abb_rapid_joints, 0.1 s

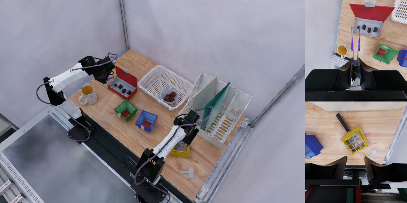R joints 0 82 72 -60 0 0, 287 -306 163, 33 0 -94, 0 -100 0, 59. L joints -24 79 94 -85 -32 -29, 253 279 283, 47 37 -80, 26 -92 -28, 15. Camera -169 -454 1235, 43 35 -84, 63 -78 0
T_ROB_R: MoveAbsJ [-0.3,82.3,72.2,-59.7,0.3,0.2], vmax, fine, tool0;
T_ROB_R: g_MoveTo 58.5;
T_ROB_L: MoveAbsJ [-23.6,78.8,94.1,-84.7,-32.3,-28.7], vmax, fine, tool0;
T_ROB_L: g_MoveTo 14.6;

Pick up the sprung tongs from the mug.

T_ROB_R: g_MoveTo 59.0;
T_ROB_L: MoveAbsJ [-30.4,83.5,96.8,-86.2,-39.3,-37.8], vmax, fine, tool0;
T_ROB_L: g_MoveTo 0.0;
